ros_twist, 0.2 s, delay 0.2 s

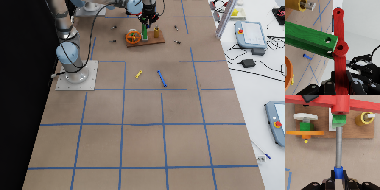R 470 -146 218, -1 4 -100, 99 17 0, 16. L 402 -27 229, 65 -73 -20, 34 5 94, 20. Camera 426 -1138 1018, 0 51 -86, 100 -1 0

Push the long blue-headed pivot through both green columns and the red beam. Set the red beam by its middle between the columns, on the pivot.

right_twist: {linear: {x: 0.000, y: 0.000, z: 0.000}, angular: {x: 0.00, y: 0.00, z: 0.00}}
right_gripper: {position: 0.000}
left_twist: {linear: {x: -0.001, y: -0.004, z: -0.029}, angular: {x: 0.00, y: 0.00, z: 0.00}}
left_gripper: {position: 0.000}
